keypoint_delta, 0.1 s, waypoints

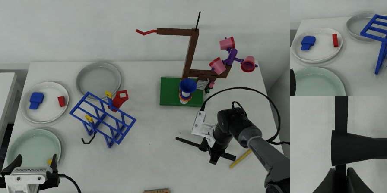R 230 845 276, 1 100 -5, 37 5 93, 8. L -297 704 202, -4 35 93, 100 6 2, 88. Camera 912, 0 87 50, 100 0 0

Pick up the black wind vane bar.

R505499499493500513492499495 L499500500507499499498501501
